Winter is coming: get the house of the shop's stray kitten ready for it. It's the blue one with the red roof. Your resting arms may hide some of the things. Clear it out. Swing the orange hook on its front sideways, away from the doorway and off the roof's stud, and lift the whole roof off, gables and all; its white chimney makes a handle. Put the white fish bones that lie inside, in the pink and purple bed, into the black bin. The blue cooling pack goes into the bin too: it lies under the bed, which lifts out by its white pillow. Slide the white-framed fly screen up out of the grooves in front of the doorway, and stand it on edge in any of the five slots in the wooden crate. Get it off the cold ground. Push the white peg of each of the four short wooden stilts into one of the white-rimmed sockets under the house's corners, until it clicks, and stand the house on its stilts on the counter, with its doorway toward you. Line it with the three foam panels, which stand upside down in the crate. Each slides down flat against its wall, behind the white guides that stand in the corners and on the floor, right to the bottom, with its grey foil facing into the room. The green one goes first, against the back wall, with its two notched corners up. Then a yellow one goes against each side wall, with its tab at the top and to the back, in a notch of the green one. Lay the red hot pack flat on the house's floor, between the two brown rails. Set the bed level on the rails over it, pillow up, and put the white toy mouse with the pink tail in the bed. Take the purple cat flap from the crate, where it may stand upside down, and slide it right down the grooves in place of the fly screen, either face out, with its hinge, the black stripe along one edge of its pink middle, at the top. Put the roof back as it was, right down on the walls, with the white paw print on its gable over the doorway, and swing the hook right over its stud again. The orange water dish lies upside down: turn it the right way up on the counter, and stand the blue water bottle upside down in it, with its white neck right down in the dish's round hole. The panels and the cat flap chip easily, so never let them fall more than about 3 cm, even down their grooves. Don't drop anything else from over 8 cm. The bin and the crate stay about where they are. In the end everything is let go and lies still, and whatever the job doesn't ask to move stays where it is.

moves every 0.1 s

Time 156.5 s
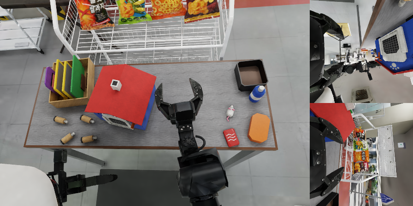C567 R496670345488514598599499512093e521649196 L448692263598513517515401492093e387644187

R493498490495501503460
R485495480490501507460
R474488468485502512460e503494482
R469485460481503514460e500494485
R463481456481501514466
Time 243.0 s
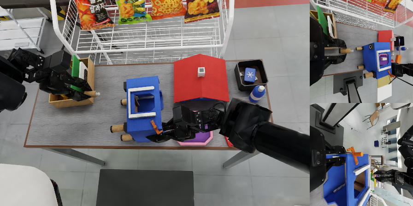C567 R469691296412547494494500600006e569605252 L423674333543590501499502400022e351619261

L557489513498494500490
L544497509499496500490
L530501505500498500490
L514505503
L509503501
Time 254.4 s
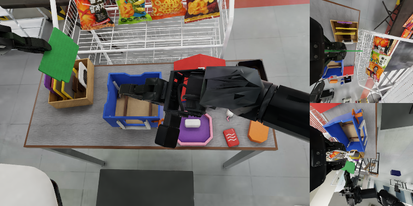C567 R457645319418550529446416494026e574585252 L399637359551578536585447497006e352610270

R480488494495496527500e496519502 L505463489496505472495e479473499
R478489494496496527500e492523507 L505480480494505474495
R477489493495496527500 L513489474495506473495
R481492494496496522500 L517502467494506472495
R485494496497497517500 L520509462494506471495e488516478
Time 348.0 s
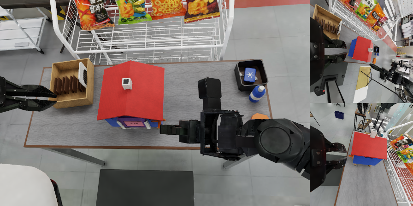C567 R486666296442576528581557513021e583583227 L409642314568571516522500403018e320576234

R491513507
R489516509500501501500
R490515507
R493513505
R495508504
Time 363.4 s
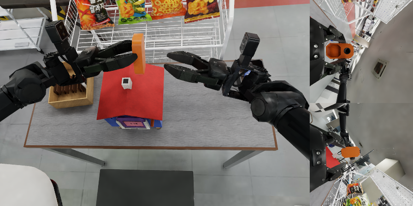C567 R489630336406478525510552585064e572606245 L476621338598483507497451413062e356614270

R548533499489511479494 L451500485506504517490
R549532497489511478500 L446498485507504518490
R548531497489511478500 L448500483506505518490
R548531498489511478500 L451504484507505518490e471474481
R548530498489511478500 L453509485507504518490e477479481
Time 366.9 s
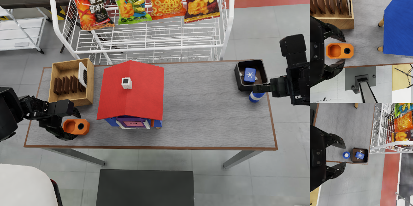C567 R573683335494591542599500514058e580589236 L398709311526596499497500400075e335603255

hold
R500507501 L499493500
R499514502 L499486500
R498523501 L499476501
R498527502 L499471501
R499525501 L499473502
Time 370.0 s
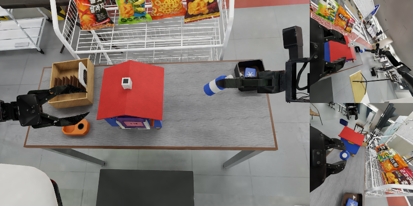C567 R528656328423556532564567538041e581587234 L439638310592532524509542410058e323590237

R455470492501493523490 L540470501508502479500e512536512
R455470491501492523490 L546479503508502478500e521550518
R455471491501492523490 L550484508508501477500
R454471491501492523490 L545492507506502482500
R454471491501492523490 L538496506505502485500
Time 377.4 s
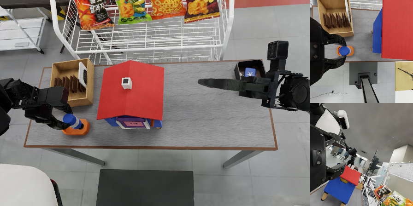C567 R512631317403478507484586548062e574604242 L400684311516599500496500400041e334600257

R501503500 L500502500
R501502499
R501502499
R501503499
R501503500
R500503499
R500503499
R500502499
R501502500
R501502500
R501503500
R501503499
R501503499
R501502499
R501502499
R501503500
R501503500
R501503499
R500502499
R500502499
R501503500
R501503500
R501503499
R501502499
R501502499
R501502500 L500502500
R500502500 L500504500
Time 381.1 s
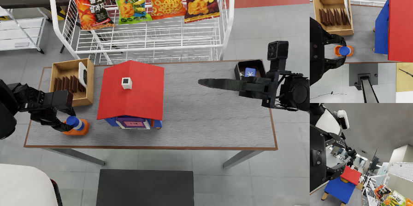C567 R512631317403478507484586548062e574604242 L400691311516599500497500400041e335603256

R500502499
R501502499
R501502500
hold
R500502500
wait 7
L500500500500501500524
L500500500500501500524
L500499500499500500522
L499499501500499500510
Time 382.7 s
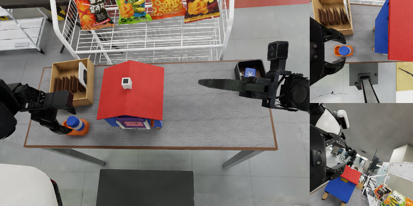C567 R512631317403478508485586548062e574604242 L400691311516599499496500400062e335602256

hold
hold
L500489500
L500479500
L500466503
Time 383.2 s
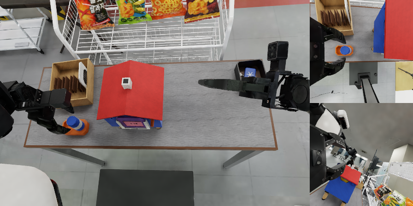C567 R512631317403478508485586548062e574604242 L400686310516599499497499400064e334600257

L499458503
L500454504
L500455503
L500462503
L500468503
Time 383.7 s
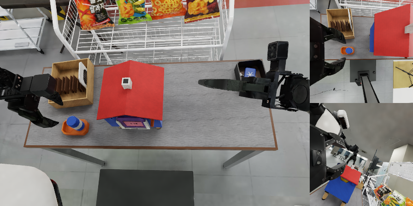C567 R512632317403478508485586548062e574604242 L400665311516599499497500400064e332593258

L499479502
L499487502
L499494501
L500497501
hold
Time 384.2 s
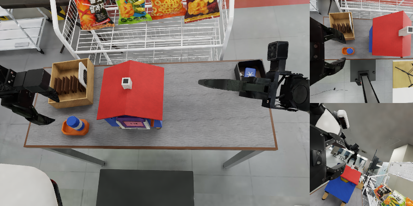C567 R512632317403478508485586548062e574604242 L400661311516599500496500400064e332590258

hold
hold
hold
hold
hold
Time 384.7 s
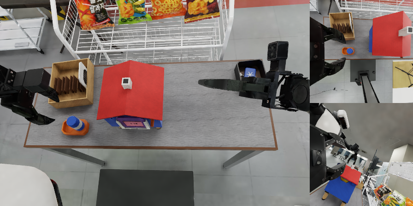C567 R512632317403478508485586548062e574604242 L400661311516599500497500400064e332590258

hold
hold
hold
hold
hold
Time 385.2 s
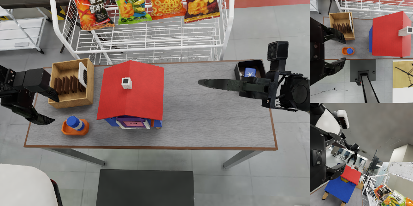C567 R512632317403478508485586548062e574604242 L400661311516599500497500400064e332590258

done
